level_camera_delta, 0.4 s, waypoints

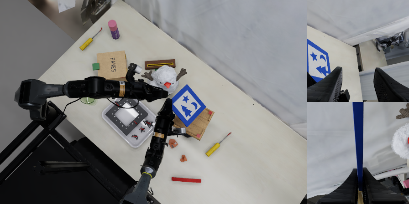R 63 988 243, 26 3 96, -34 94 6, 4. L 29 832 241, 94 34 3, 31 -83 -47, 41. Camera 1273, 0 97 24, 100 0 0

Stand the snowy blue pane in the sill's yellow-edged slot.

R501430506524505496496 L500500500500500500499
